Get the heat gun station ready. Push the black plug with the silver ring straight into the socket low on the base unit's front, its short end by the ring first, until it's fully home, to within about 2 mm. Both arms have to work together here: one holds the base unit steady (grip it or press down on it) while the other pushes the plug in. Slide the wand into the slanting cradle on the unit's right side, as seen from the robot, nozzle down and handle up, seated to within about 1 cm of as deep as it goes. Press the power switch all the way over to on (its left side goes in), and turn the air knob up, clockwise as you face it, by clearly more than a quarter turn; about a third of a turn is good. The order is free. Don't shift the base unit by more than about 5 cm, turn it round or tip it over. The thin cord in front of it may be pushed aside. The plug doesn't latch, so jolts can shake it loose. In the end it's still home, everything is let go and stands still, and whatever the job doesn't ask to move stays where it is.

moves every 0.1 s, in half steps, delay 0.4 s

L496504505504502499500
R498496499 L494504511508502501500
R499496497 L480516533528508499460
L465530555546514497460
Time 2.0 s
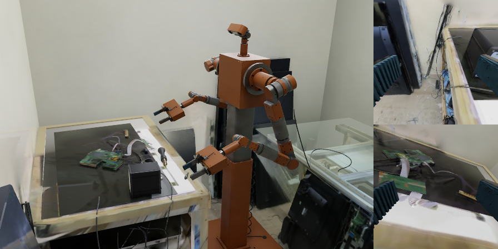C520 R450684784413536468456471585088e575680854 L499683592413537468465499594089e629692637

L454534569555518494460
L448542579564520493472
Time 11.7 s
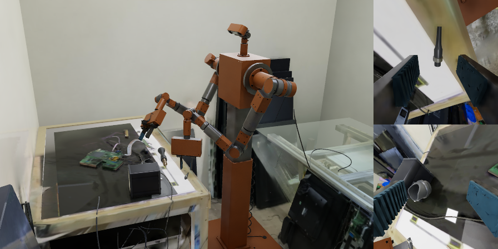C520 R440676676465559427442547566066e517679766 L498714661498599490598500479044e562683651

R498494459497496490500
R498496476
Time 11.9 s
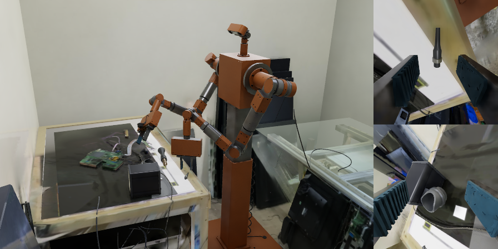C520 R438675663473559424445555563063e512673759 L498714661499600491598499478044e561683651

R500498489
hold
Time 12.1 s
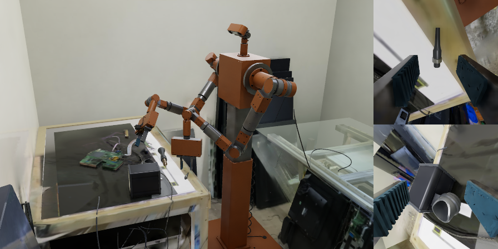C520 R438674654478559422447560561062e509667754 L498714661499600491598499478044e561683651

hold
hold
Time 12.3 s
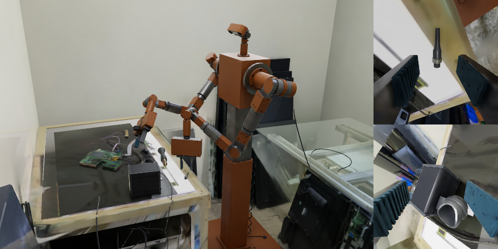C520 R437673650481559422449562559062e507665752 L498714661499600491598499478044e561683651

hold
R501500498500500500460 L502500501500500500485
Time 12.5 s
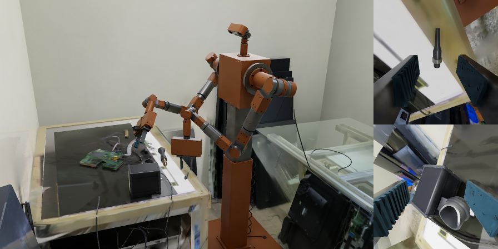C520 R437673650481559422449562559062e507664752 L498714661499600491598499478044e561683651

R501502496500500500460 L502502501500502500485
R501506485500500500460 L501512503500502500493
R502510475500500500461 L501520503
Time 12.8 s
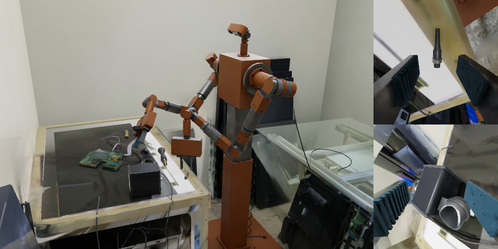C520 R437673650481559422449562559062e507664752 L498714661499600491597499478044e561683651

R504514465500500500473 L504528501
R505518457500500500485e488486491 L504534501
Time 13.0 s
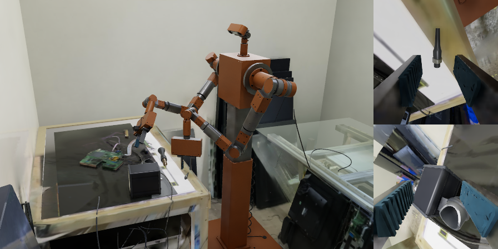C520 R437673649481559421449562559040e507664751 L498714661499600491597499477031e562683651

R506518453e486484491 L504536501
R505520455 L503534499
